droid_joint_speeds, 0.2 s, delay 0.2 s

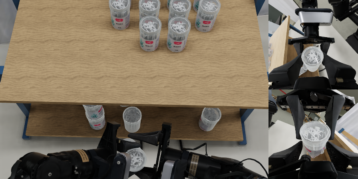R joints 34 85 -30 -47 -54 -7, 228 15 238, 32 94 -13, 80 -20 57, 66. L joints -38 72 -56 -39 40 100, 203 15 273, 26 -73 -64, -80 21 -56, 51. Camera 5 20 989, 45 -2 -89, -5 -100 0

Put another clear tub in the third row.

[-0.01, 0.00, 0.01, 0.00, -0.02, -0.01, 0.32, 0.00, 0.00, 0.00, 0.00, 0.00, 0.00, 0.89]
